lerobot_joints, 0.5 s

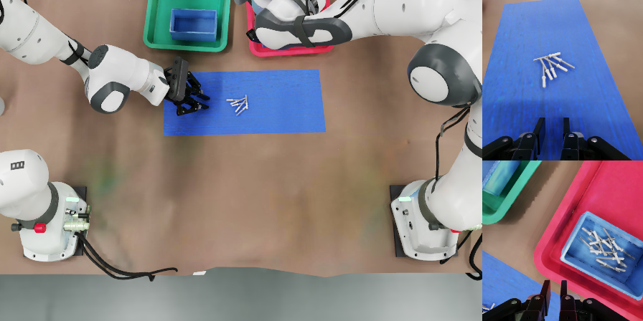R joints 31 31 13 -103 -10 133 15, 476 -84 103, 1 -2 -100, 57 -82 2, 16. L joints 16 51 -42 -144 46 196 40, 313 104 17, -7 -69 -72, -99 11 0, 24. Camera -158 -23 1257, 23 1 -97, 0 -100 -1
{"right_j1.pos": 30.6, "right_j2.pos": 31.4, "right_j3.pos": 13.2, "right_j4.pos": -103.5, "right_j5.pos": -10.1, "right_j6.pos": 133.3, "right_j7.pos": 15.1, "right_grip.pos": 18, "left_j1.pos": 15.9, "left_j2.pos": 51.2, "left_j3.pos": -42.1, "left_j4.pos": -143.7, "left_j5.pos": 46.1, "left_j6.pos": 196.2, "left_j7.pos": 39.9, "left_grip.pos": 27}

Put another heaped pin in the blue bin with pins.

{"right_j1.pos": 36.2, "right_j2.pos": 27.5, "right_j3.pos": 13.1, "right_j4.pos": -111.5, "right_j5.pos": -8.2, "right_j6.pos": 138.1, "right_j7.pos": 32.7, "right_grip.pos": 19, "left_j1.pos": 15.9, "left_j2.pos": 51.3, "left_j3.pos": -42.1, "left_j4.pos": -143.5, "left_j5.pos": 45.9, "left_j6.pos": 195.8, "left_j7.pos": 39.8, "left_grip.pos": 28}
